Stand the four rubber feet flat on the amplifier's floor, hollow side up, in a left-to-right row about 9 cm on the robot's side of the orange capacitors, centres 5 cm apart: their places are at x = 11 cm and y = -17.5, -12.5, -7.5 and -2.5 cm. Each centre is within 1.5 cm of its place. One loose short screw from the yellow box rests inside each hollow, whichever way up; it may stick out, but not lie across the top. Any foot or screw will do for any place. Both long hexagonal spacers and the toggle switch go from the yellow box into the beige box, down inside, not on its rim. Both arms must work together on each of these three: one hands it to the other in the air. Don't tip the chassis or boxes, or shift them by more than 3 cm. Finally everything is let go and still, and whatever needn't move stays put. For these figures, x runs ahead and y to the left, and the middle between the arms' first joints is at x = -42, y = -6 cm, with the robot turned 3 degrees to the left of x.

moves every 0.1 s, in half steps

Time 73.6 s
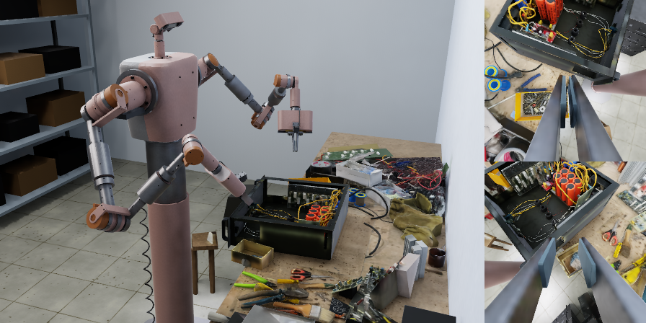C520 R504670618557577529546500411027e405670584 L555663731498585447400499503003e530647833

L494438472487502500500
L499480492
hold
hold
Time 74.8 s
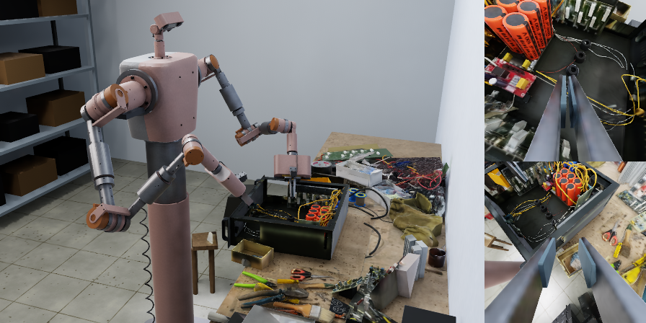C520 R504670618557577529546500411027e405670584 L546700680496573432400497502003e514665803

L424596392494506496500e440532428
L448556434496504495500e462518454
L475522473e482506481
L496504495
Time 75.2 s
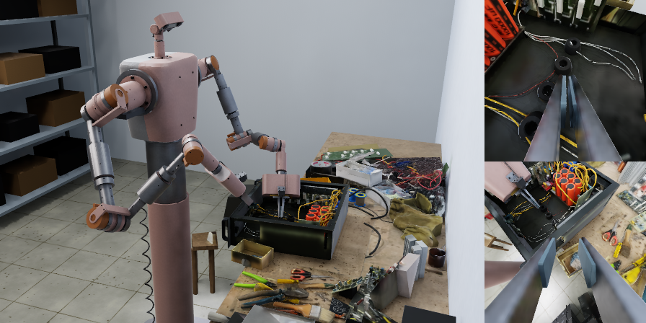C520 R504670618557577529546500411027e405670584 L536710668496572430400499505003e506670795

hold
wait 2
L500502487
L500504477
L500504472501502502500e518480479
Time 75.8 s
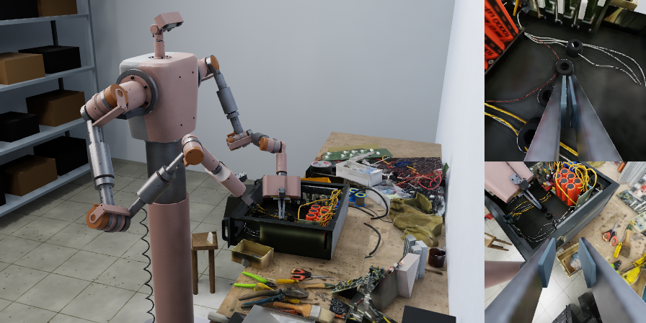C520 R504670618557577529546500411027e405670584 L537711665496572430400499505003e507669792

L502504471e522478479
L502504471
L500504472
L500502472
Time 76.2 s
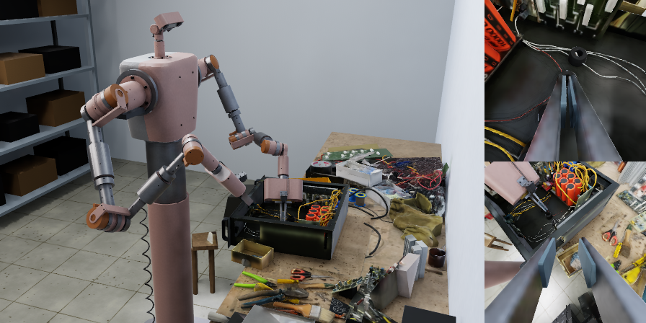C520 R504670618557577529546500411027e405670584 L538712660496572431400499505003e509665788

L499502481
L498502484e513486489
L499502481e515484488
L502502487
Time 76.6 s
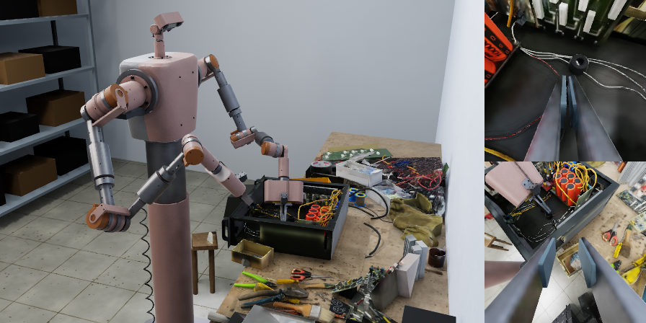C520 R504670618557577529546500411027e405670584 L538712656496572431400499506003e511663785

L501504496
L497506499
L498504501502500499514
L500502500502500499506
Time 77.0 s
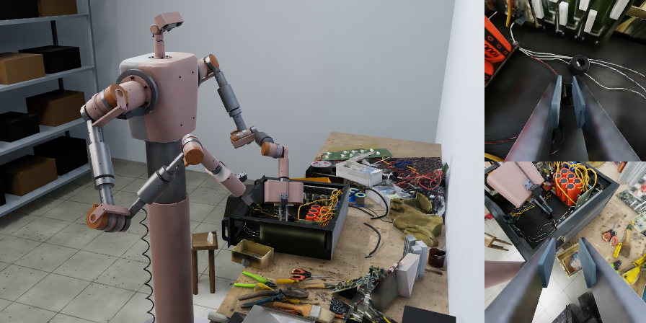C520 R504670618557577529546500411027e405670584 L538713655496572431400499506011e511663784

hold
hold
hold
hold
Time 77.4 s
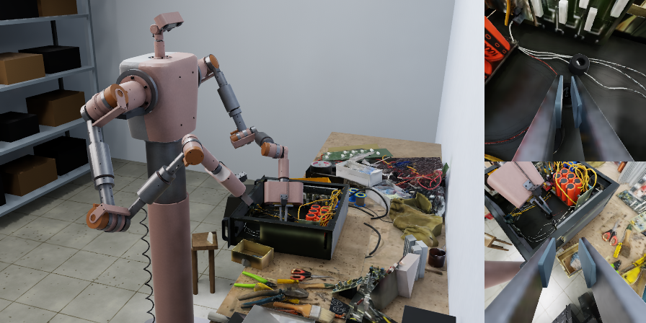C520 R504670618557577529546500411027e405670584 L538713655496572431400499506009e511662784

hold
L499468509
L500434517
L502452510
L503486501
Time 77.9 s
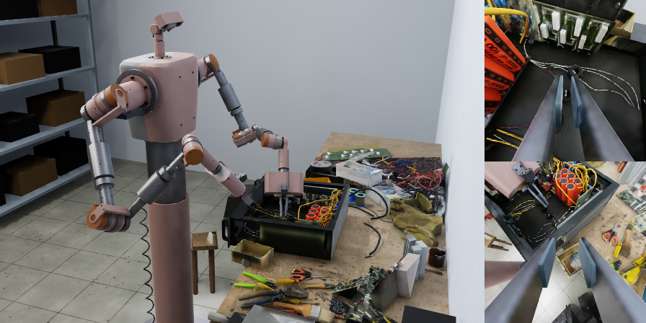C520 R504670618557577529546500411027e405670584 L538704657496572431400500506009e513661786

hold
hold
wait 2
L502498506e503500503
L510494522505500502500e510496511
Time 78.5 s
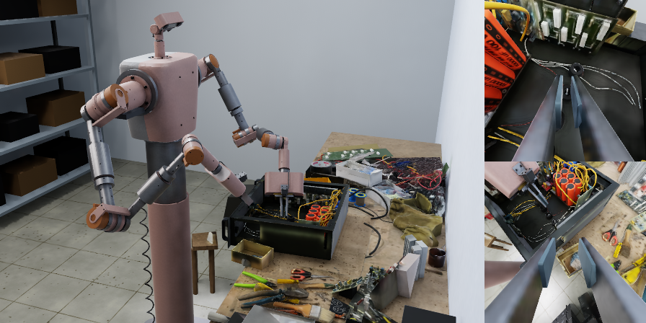C520 R504670618557577529546500411027e405670584 L538705658495573432400499506009e514661787

L521488546512498504500e521488518
L530478566517496506500e533480526
L537466584520496508500e543474535
L542456604524494506500e547468542
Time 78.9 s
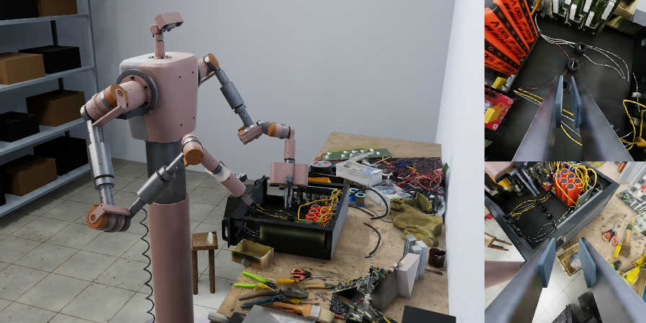C520 R504670618557577529546500411027e405670584 L544700674493581442400493503009e520657792

L544448620527494505500e549462548
L543438634529494504500e553454551
L540428643531494504500e552450554
L536422651532494501500e550446554
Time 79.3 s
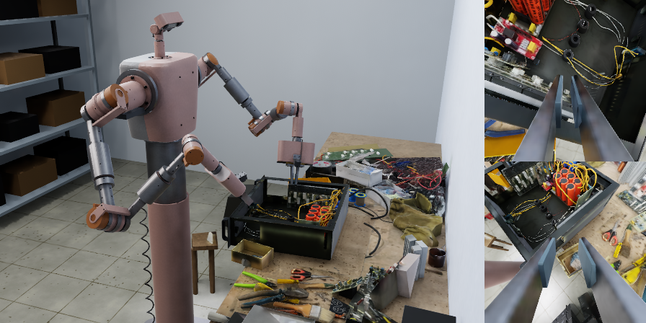C520 R504670618557577529546500411027e405670584 L552687703492592462401489496009e531648803

L531418655533492498500e546442556
L527416654533494497500e540442556
L523416649532494495500e534444552
L519420638530492493500e528448547
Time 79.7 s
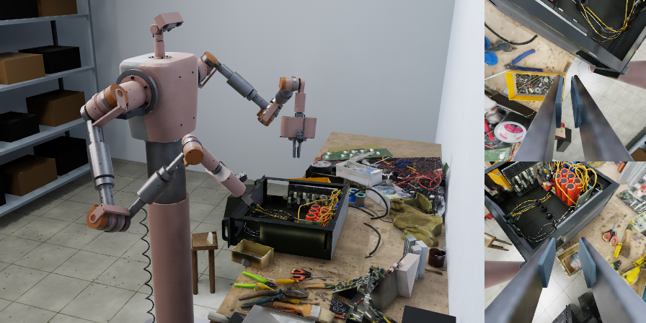C520 R504670618557577529546500411027e405670584 L556670735495599486401493488009e538636814

L514428620525494493500e522454543
L509440601519496495500e516462537
L506456574515496494500e510472528
L503474544509498497500e506484515
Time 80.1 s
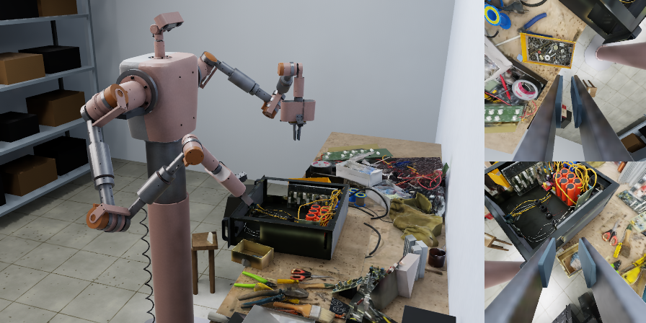C520 R504670618557577529546500411027e405670584 L558659754499600499401499484009e542629820

L502490516e502494506
hold
hold
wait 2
L503546497e488524509
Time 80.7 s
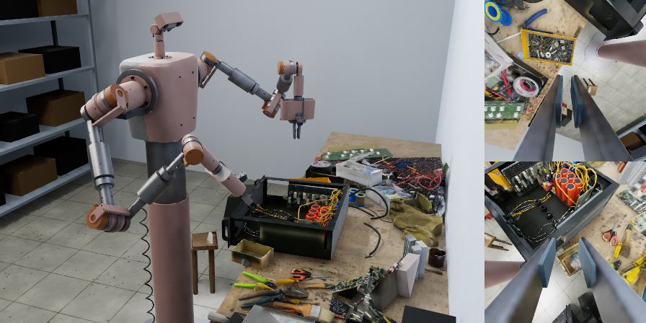C520 R504670618557577529546500411027e405670584 L559660755500600500401500484009e541631822

L507648491498498501500e464574528
L500726500e440606545
L488694513503500501500e444588540
L488590513e473540519
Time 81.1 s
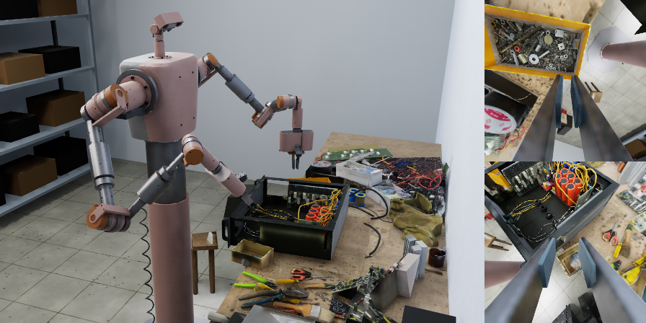C520 R504670618557577529546500411027e405670584 L558695755499600500401499484009e532645828

L495520504
hold
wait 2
L502524495497496499500e491512505
L504576488489490498500e469536520
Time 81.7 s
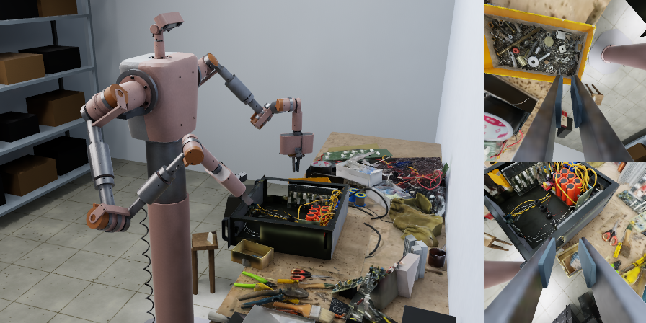C520 R504670618557577529546500411027e405670584 L559699753501600496402500482009e530648829

L502612489482486498500e450554533
L499594498487488498500e457544528
L497544503496494499500e480520514
L498510501
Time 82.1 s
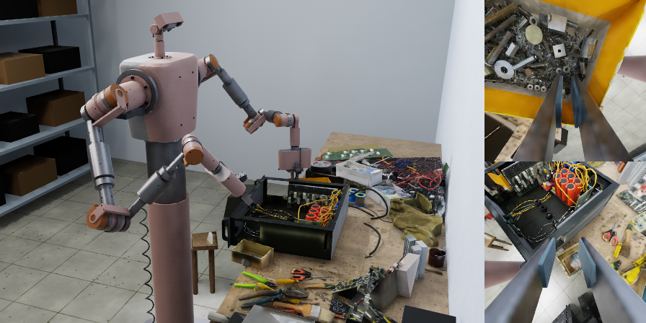C520 R504670618557577529546500411027e405670584 L558714753502599490403499476009e523655834

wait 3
L499502503
L499504504
L499504503
L499504503
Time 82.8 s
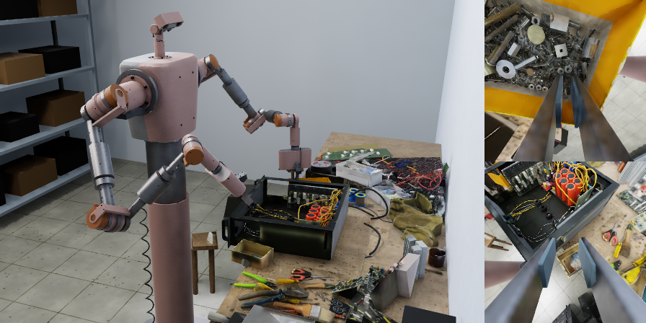C520 R504670618557577529546500411027e405670584 L559715753502599490403499476009e523655834

L501504504
L501504502
L500504500
L500504500
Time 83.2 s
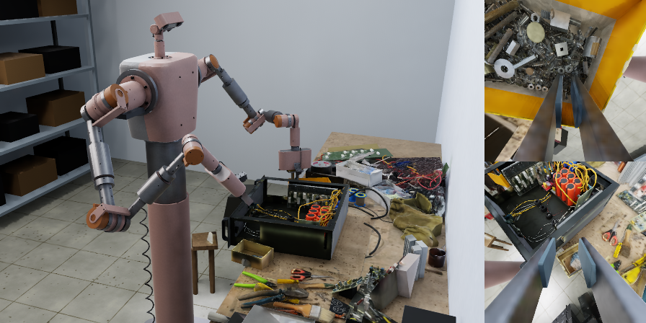C520 R504670618557577529546500411027e405670584 L559715753502599489403499475009e523655835

L500506500
L498506501
L498504501
L500504500
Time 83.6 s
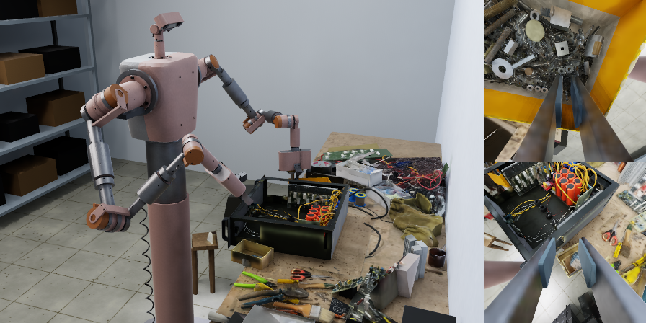C520 R504670618557577529546500411027e405670584 L559716753502599489403500475009e523656835

L500504500
L500504500
L500500500
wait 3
L500502500500500500495
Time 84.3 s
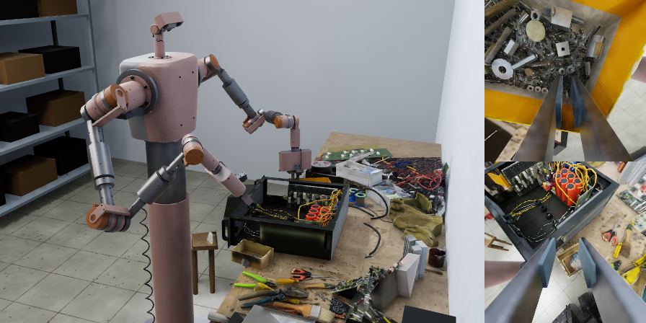C520 R504670618557577529546500411027e405670584 L559716753503599489403500475005e523656835

L500502500500500500495
hold
hold
hold
L501454496
